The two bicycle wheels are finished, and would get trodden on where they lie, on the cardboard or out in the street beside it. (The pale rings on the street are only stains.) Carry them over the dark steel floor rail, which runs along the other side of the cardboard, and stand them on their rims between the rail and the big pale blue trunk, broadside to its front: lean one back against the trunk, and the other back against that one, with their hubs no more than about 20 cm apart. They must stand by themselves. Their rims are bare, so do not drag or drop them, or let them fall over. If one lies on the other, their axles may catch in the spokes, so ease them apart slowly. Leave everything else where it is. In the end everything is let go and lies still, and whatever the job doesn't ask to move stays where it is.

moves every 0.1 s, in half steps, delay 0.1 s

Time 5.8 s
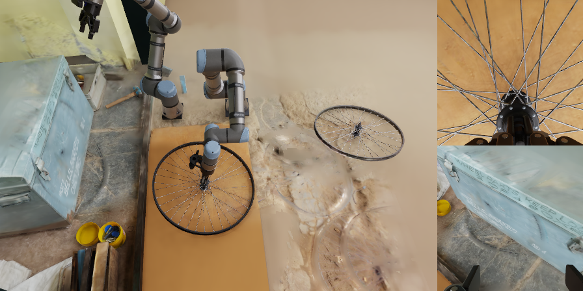C552 R316705586454578458433499574088 L454855464479598505531502595013

L500500502500500500488
L500500502500500500488
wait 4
L500492500
L500482500
L500456500
L500430500
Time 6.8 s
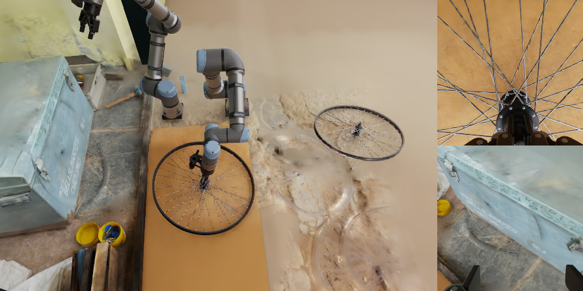C552 R316705586454578458433499574088 L454855464479598505531502595013

L500406496
L500394494
L500406496
L500420496
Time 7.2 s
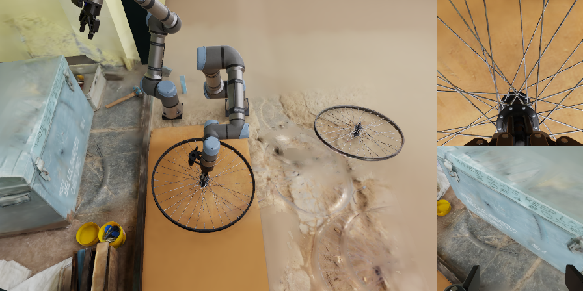C552 R316705586454578458433499574088 L454845465479598506531501595013

L500444496
L500462496
L500476494
L500484494
